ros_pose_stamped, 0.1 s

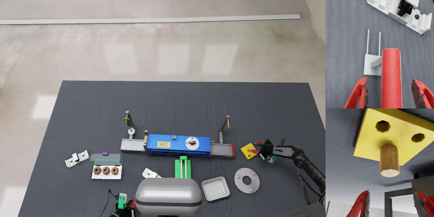R 446 -490 78, 37 44 -82, -77 64 -1, 42. L 167 171 73, 55 -45 -70, -25 -89 38, 38. Camera 62 -3 1261, 48 2 -88, -1 -100 -2
right_pose: {position: {x: 0.4456, y: -0.4903, z: 0.0784}, orientation: {x: -0.406, y: 0.862, z: 0.126, w: 0.274}}
right_gripper: {position: 0.0417}
left_pose: {position: {x: 0.1666, y: 0.1706, z: 0.0729}, orientation: {x: 0.920, y: -0.060, z: 0.315, w: 0.226}}
left_gripper: {position: 0.0376}

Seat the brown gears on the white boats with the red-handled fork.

right_pose: {position: {x: 0.4457, y: -0.4903, z: 0.0784}, orientation: {x: -0.406, y: 0.862, z: 0.126, w: 0.275}}
right_gripper: {position: 0.0424}
left_pose: {position: {x: 0.1756, y: 0.1640, z: 0.0658}, orientation: {x: 0.920, y: -0.056, z: 0.316, w: 0.225}}
